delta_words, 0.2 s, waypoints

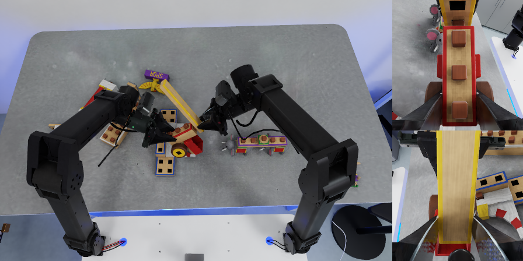R 11 674 324, -83 53 -19, 5 40 92, 31. L -75 724 306, 89 39 -22, -5 -41 -91, 31. Camera 847, 0 91 41, 100 0 0

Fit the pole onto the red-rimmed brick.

R left 3 down 2 near 1 tipaway 0 close 31 L right 0 tipaway 0 close 31
